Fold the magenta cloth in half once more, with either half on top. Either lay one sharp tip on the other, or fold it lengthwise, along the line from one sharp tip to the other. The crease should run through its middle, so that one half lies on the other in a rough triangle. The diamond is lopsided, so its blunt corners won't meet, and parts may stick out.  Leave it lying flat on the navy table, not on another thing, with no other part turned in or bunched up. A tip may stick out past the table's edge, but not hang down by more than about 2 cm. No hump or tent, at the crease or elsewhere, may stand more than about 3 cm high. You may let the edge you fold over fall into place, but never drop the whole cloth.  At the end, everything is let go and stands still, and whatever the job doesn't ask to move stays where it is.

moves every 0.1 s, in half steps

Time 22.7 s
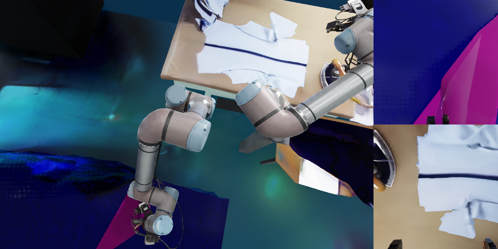C575 R673712412511588546403500523087 L440810196453588491412454511009

L503508496
L501506497
L501504497
L499504498
hold
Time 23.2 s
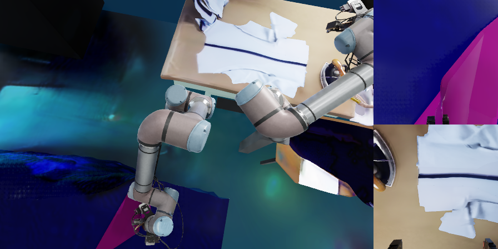C575 R673712412511588546403500523087 L440810196453588492412454511009

hold
hold
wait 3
L500498500501500502525
L500498500501498502525
L500498500500498500525
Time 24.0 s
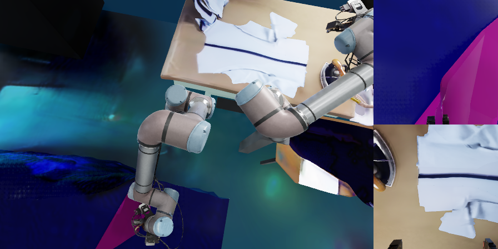C575 R673712412511588546403500523087 L440811196452588492412453511015

L502500499500500500525
L502500499500500500514
hold
hold
hold
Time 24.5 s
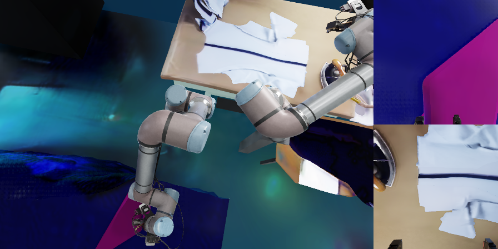C575 R673712412511588546403500523087 L440811196452588492412453510034

hold
hold
hold
hold
L501456506509490500540
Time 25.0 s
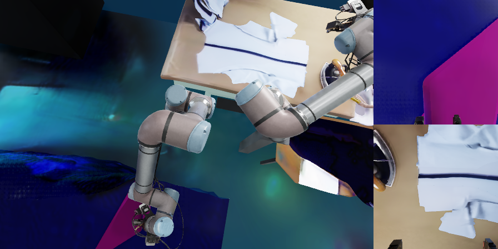C575 R673712412511588546403500523087 L440811196452588492412453510034

L503410512520480499540
L505366515528470498540
L506336517534464497540
L506322522539462497538
L506360517530470497523
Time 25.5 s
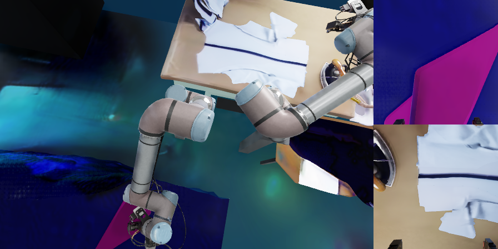C575 R673712412511588546403500523087 L441793198454589499412454491075

L506356517532470498513
L507350519532468498512
L507336519535466499500
L506322522539462497500
L506360517530470497500
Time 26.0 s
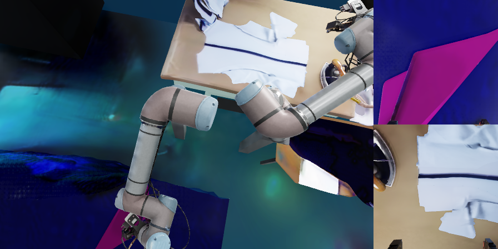C575 R673712412511588546403500523087 L442772200455589506414458471087

L504356518530470499500
L505352520532468498500
L505338520535466499500
L505368515528472498500
L503406512519480498500
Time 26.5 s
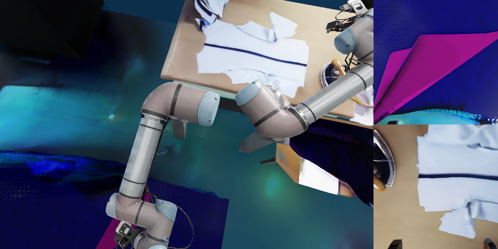C575 R673712412511588546403500523087 L442749203454588514421467449087

L503444507511488499500
L503470505504494500500
L502484504
L501490502
L501494502
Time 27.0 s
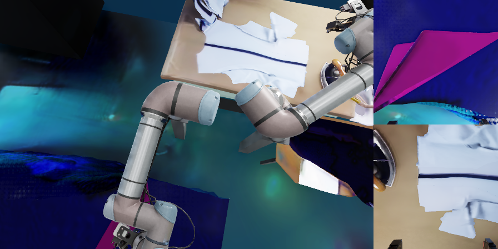C575 R673712412511588546403500523087 L443743203454587516423469444087

hold
hold
hold
hold
hold
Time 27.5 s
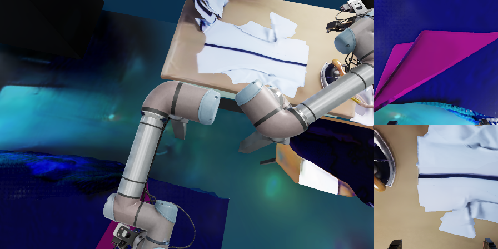C575 R673712412511588546403500523087 L443743203453587515423469444087

L500504500
hold
hold
hold
hold
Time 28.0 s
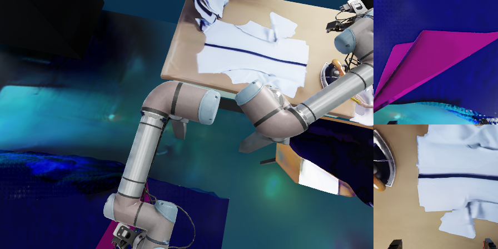C575 R673712412511588546403500523087 L443743204453587515423468445087

hold
hold
hold
hold
hold
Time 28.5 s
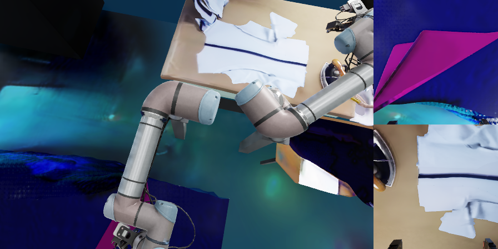C575 R673712412511588546403500523087 L443743204454587515423469445087

done
